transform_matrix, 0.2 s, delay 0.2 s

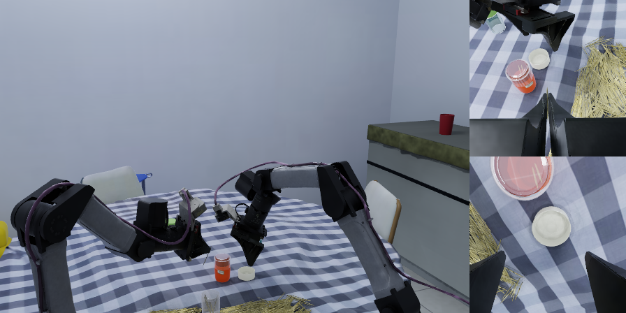R 403 -100 75, 9 41 -91, 97 -25 -1, 85. L 297 40 156, 47 -87 -18, -88 -44 -15, 1. Camera -832 165 676, 96 -17 -23, -18 -98 0
right matrix: 0.231 0.969 0.091 0.403 0.879 -0.248 0.407 -0.100 0.417 -0.014 -0.909 0.075; gripper: 0.085
left matrix: -0.044 -0.884 0.465 0.297 -0.230 -0.444 -0.866 0.040 0.972 -0.145 -0.184 0.156; gripper: 0.001

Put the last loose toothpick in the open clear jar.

right matrix: 0.224 0.970 0.090 0.407 0.883 -0.241 0.404 -0.104 0.413 -0.011 -0.910 0.070
left matrix: -0.024 -0.808 0.588 0.274 -0.029 -0.588 -0.808 0.040 0.999 -0.036 -0.009 0.145; gripper: 0.000
